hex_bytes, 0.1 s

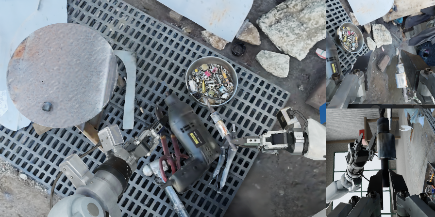R 160 1049 226, -100 -3 0, -3 100 -1, 10. L -9 1002 260, 50 45 74, 57 -81 11, 38. Camera 1373, 0 96 28, 100 0 0

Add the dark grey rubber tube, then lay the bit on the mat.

800800800800800800FFF89B7A87AA8617CC8949F2
